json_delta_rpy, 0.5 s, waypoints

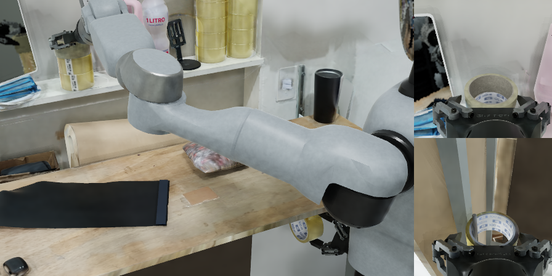R 294 -155 -97, 95 20 23, 25 -9 -96, 102. L 904 115 324, 88 -22 -42, -24 -97 0, 101. Camera -268 845 739, 60 -65 -46, -73 -68 0

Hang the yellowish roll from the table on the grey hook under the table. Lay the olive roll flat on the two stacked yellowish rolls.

{"right": {"position": {"x": -81.0, "y": -17.3, "z": -21.6}, "rotation": {"roll": -0.2, "pitch": 0.6, "yaw": -0.1}}, "left": {"position": {"x": -81.9, "y": 14.5, "z": 43.5}, "rotation": {"roll": 0.1, "pitch": -0.3, "yaw": -0.7}}}
